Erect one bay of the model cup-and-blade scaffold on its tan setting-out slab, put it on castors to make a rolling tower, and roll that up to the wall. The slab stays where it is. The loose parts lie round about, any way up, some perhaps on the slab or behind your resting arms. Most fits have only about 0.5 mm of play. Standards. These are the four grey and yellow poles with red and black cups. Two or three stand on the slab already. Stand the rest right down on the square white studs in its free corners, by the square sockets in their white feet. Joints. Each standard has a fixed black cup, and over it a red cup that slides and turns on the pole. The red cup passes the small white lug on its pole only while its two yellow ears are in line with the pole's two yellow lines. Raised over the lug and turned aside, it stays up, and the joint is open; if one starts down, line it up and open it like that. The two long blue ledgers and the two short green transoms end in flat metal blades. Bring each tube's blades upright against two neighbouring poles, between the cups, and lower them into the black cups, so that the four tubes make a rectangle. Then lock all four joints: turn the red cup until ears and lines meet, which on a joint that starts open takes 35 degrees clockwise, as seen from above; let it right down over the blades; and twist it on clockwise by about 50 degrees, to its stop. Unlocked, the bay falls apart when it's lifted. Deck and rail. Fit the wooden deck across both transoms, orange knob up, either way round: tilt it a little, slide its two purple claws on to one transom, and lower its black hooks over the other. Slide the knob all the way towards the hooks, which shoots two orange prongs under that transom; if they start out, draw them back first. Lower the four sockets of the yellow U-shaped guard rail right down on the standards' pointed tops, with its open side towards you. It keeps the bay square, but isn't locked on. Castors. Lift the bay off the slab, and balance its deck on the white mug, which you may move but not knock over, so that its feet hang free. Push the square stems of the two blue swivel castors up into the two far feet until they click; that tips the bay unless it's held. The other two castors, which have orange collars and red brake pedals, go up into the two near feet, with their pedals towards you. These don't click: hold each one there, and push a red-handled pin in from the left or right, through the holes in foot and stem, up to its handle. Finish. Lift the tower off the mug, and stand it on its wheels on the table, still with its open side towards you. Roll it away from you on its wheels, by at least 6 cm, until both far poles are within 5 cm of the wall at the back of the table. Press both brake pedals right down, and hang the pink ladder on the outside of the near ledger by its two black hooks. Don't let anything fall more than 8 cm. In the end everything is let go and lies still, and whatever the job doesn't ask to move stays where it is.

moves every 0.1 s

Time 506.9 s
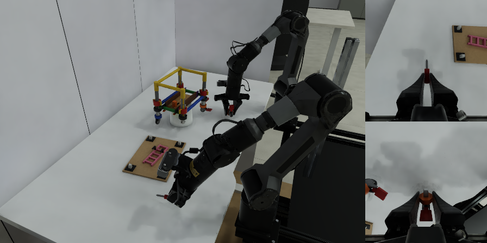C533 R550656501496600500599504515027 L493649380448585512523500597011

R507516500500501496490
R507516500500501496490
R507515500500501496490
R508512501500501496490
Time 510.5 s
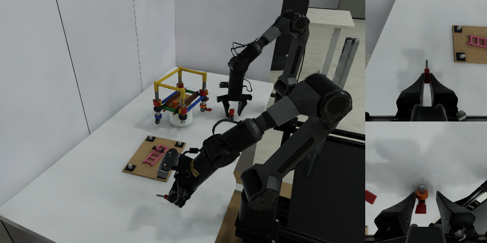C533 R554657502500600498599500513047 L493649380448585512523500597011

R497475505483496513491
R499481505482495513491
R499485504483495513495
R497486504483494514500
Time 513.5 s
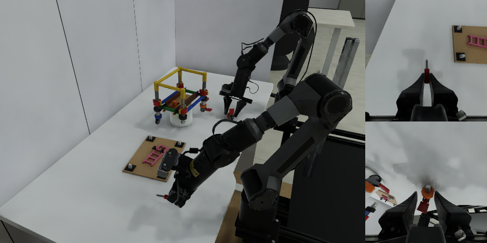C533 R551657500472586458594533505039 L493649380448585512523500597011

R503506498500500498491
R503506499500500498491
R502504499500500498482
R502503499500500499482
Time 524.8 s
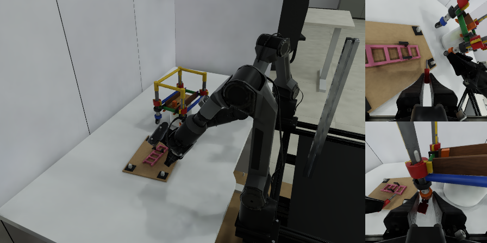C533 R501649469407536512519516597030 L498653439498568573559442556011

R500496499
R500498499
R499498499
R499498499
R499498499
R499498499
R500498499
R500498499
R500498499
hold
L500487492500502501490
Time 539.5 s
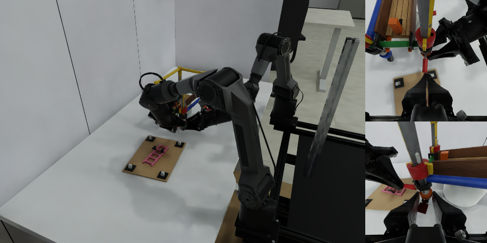C533 R501648470407536513520517597030 L493645455527585545587498450000

L503500512
L503500512
L505499514
L506499516
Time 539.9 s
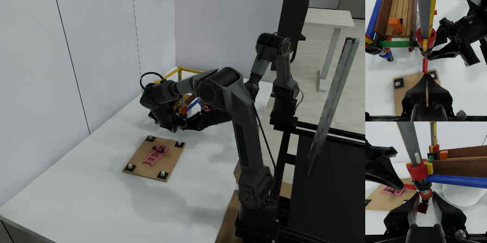C533 R501649470408536513520517596030 L493645456527586544587498451000

L506499515
R499499498 L505499514
R499499498 L505499513
R500499498 L505499513
R500499498 L505499513
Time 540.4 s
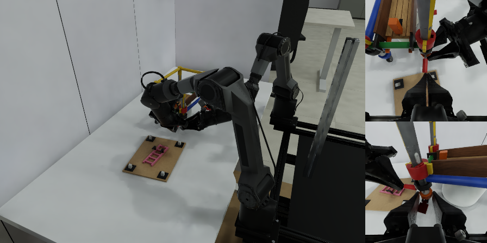C533 R501649471408536514521517596030 L494645457526586544587498451000

R500499498 L505499513
R500499497 L504499511
L501501505
R500500498 L499501502
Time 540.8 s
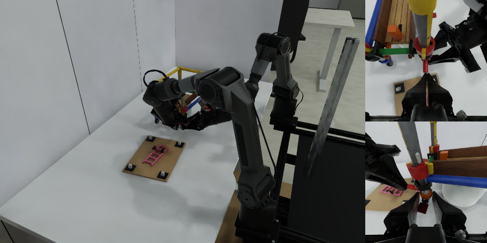C533 R501648471408536514520516597030 L495645459526586545587499450000

R500500498
R500500498
R500500498
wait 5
R500501498 L496499493
R500503498 L491498486
R500502499500500500514 L490487483502497500500
R500503500500500500510 L491476480503494499500
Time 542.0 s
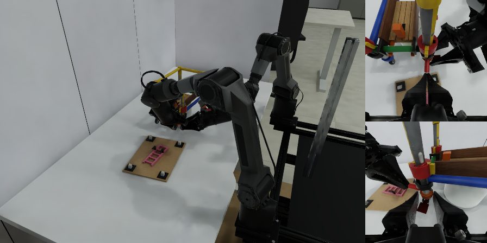C533 R500647468407535512519517597036 L493643459526584547588500452000

R501504503501501499505 L498469487507488498535
R502507508501502498500 L504468492509484498535
R511505507501502498500 L507471497509480497523
R520502506501503498500 L506472500510478497505
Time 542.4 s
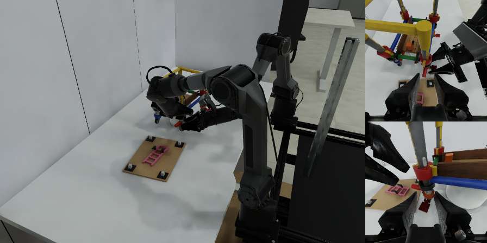C533 R501647467407534510517517597039 L497632460521577561594501467034

R533496506501503498500 L506472501510478498500
R540492509501503497500 L506473501510479498500
R531495514502504497500 L502482498506485499500
R523494529504505497500 L500485497505487500500
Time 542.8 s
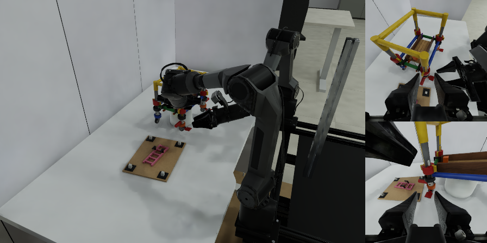C533 R511642465406534508515518597039 L500623464510568572599500486034

R519492541505506497500 L500486496505487500500
R520489549506507497500 L501484497506486500500
R514495541505507498500 L499489495504489500500
R513495542506507497500 L496495493501493501500
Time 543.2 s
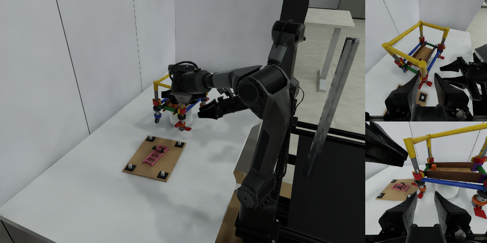C533 R516636473406534511516515598039 L502618466503563578600498498034

R515493545506506497500 L494501491499496502500
R518490551507506497500 L494502490498498502500
R514497540505506496500 L494503489498499503500
R515498539505506496500 L494502490498499503500
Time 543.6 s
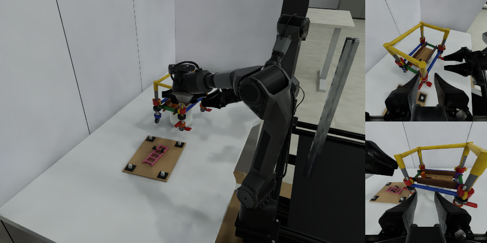C533 R520629483406532514519511598039 L502618465502563578600498500034

R517496542505506495500 L495503491498499502500
R518494546506506495500 L495503493
R515499538505505495500 L497502496
R514502533504505495500 L499501498
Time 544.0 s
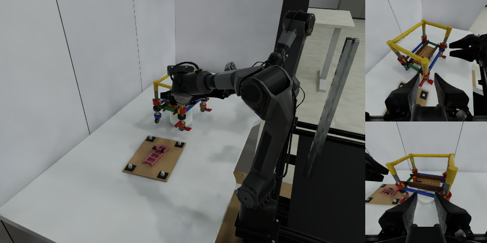C533 R524624492407531518521507598039 L501619464500564577600499501034

R513504530504504495500
R512504530504504495500
R511505527503504495500
R510507524503504495500
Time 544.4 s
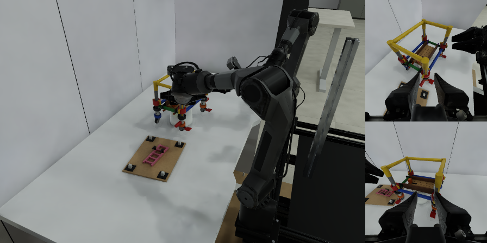C533 R526621498407530519521504598039 L501619463500564577600500501034

R509508521502504495500
R509509520502504495500
R509509519502504495500
R509510519502504495500
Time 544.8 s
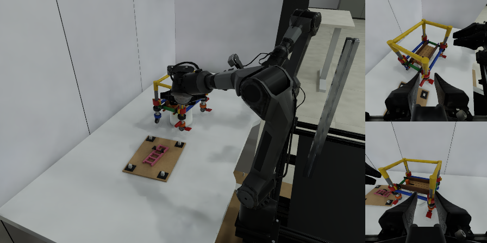C533 R527619500407530520522503597039 L501619463500564577600500501034

R508510518502504495500
R507511516501503495500
R506513513501503495500
R505514511501503495500
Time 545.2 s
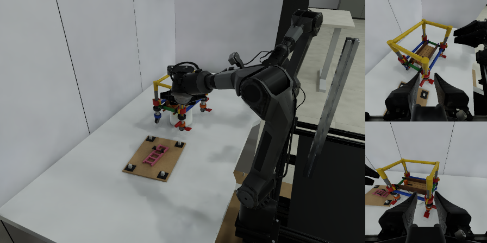C533 R528618502407530521522502597039 L501619463500564577600500501034

R505514511501503496500
R505514511501503496500
R505514511500503496500
R504510508500503497500
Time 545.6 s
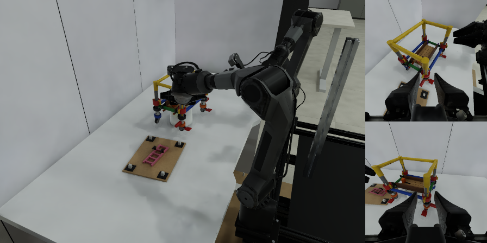C533 R529620504408532522524500597039 L501619463500564577600500501034

R502507504499502498500
R501504502
R500502501
hold
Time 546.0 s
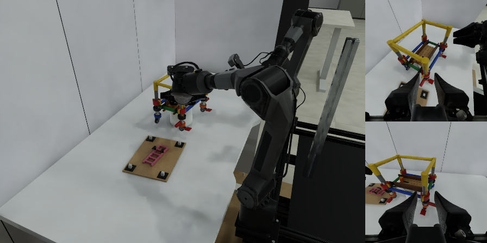C533 R529621505409533523525501597039 L501619463500564577600500501034

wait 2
R491505501500502499500 L498505506500501501500
R483509502500504499500 L497510511500503501500
R479508501500504500500 L497512514499503500500
R484501498 L497508513
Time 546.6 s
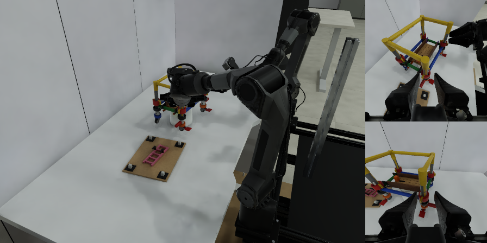C533 R525625506411536528530500595039 L500622465502565576600500498034

R486498499 L498505512
R486498500 L498504512501501500500
R486498500 L498505512
R487498499 L498504512
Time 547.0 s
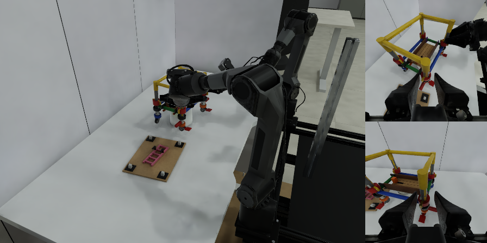C533 R522626507411535529531500595039 L500623467503566575600500497034

R491497498 L498504512
R494496498 L498504512
R495495497 L498504512
R496495498 L498503511
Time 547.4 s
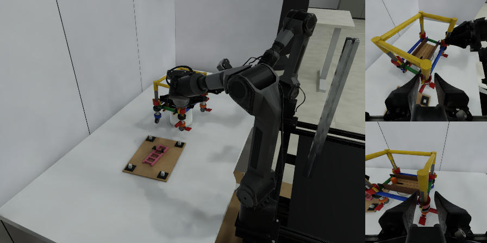C533 R521627507411535528530500595039 L500625469503566575600500496034

R496495497 L498502509
R497495497 L499500507
R497495498 L499499506
R498497499 L499499506
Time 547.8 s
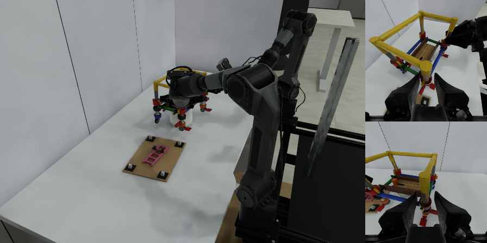C533 R520626507410534528530500595039 L500626470503565576600500496034

R499498499 L499499505
L498499505
L499499504
L499500503
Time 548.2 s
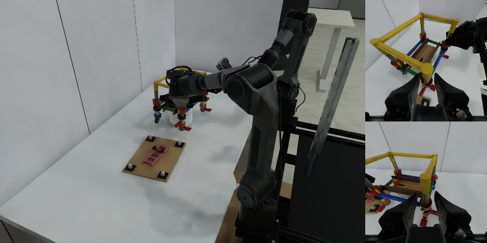C533 R520626507410534528530500596039 L500626471503565576600500497034

hold
hold
hold
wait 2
R500499500 L501500501
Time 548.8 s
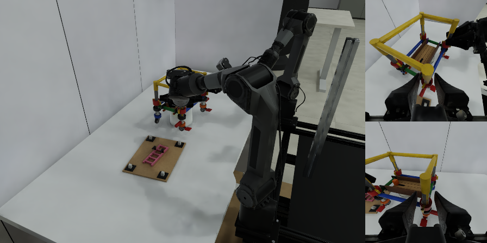C533 R520626507410534528530500596039 L500626471503565576600500497034

R500499500500500500461 L501500501500500500465
R500499500500500500461 L500500500500500500465
R500500500500500500477 L500500500500500500480
R501500500501500500486 L500500500500500500486
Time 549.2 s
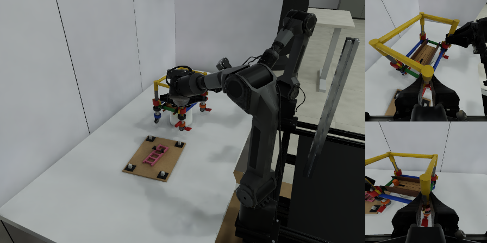C533 R520625507410534528530501595014 L500626472503565576600500497015

R501500500501500500487 L500500500500500500486
R501500500501500500487 L500500500500500500486
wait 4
R500495501 L500495499
R500490500 L500490499
R501486500 L500486500
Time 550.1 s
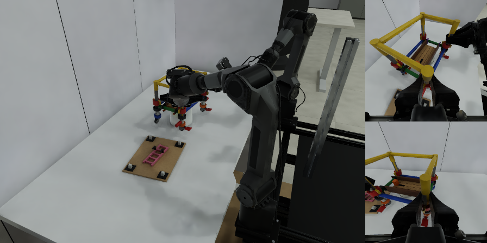C533 R520625506411535528530501595014 L500625472503565576600499497015

R500483500 L499482499
R499485501 L499484499
R498487501 L499487499501500503490
R498488501501499503490 L498488499502500504490
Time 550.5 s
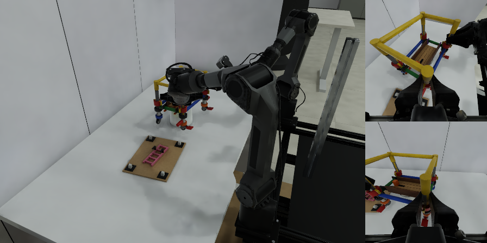C533 R521624506411537528530501595014 L500624472504566575600496497015

R498488500501499503490 L498487499502500504490
R498488500501499503490 L498487499502500504490
R498490500501500503490 L498488499502500504490
R498493500 L498490500502500503490
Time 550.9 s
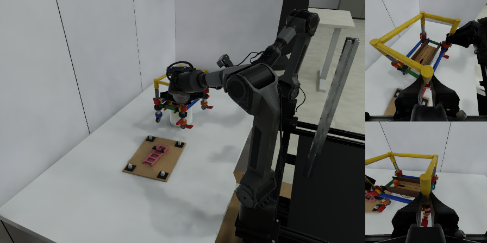C533 R520622506411536527529500596014 L501623471503566575600498497015

R498495500 L498493501
R499497501 L498495501
R499498501 L499497500
L499498500
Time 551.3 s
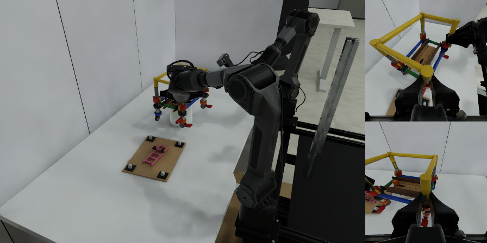C533 R520621506410535528530500596014 L500622471503565576600499497015

hold
hold
hold
R490500510500497500490 L493499508500497500490
R479500521500494500490 L487499516500494500490
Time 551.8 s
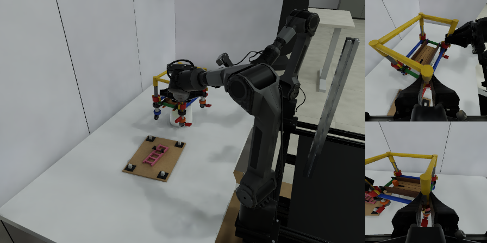C533 R519621507410534528529500596014 L500621472502565576600500497015

R478501522500493500490 L485501517500493499490
R475502521500493499490 L479503518500492499490
R471504522500494498490 L475505518499493499490
R476504517500496498490 L479505514499495499490
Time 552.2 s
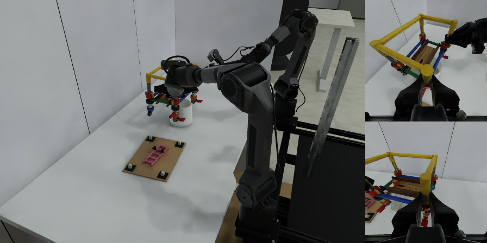C533 R510620515408533521522500598014 L494620478496564577600501504015

R474504516500497498490 L476505514499495499490
R469504518500497498490 L472505515499496499490
R476504513 L477505511499497498490
R475505513499497499490 L477505512499497498490
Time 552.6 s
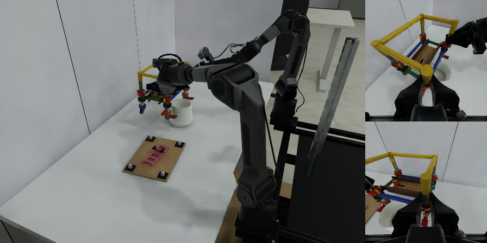C533 R500620521407533517518499598014 L485620484492564577600502509015

R474506514499497499490 L477506512499497498490
R477506514 L480506510499497498490
R486514508 L487514506499498498490
R493520505 L493520503
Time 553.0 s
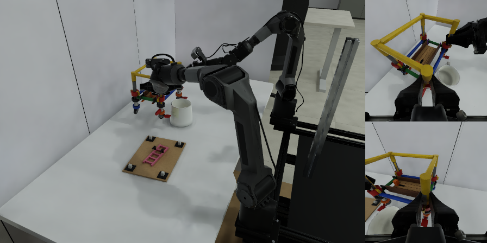C533 R494622524407533514515500599014 L479622486491564576599501511015

R496520504 L496520502
R498519504 L498519502
R500518503 L499518501
R501517502 L500518500
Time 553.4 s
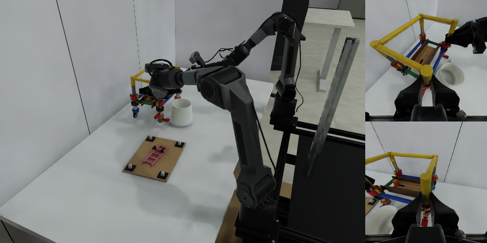C533 R493626524407533514515500599014 L478626487491564576599502511015

R502516502 L500517500
R502512502 L500513500
R502511502 L500512500
R502512502 L500513500
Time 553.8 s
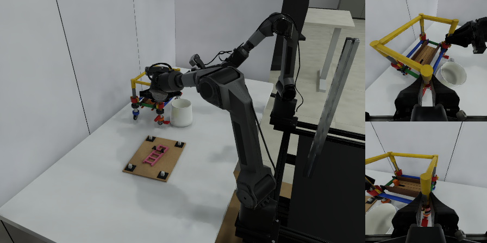C533 R493629524407533514515500599014 L478629487491564576599502510015

R502514502 L500514500
R502513502 L500513500
R502510502 L501510500499499497490
R502507502 L501508500
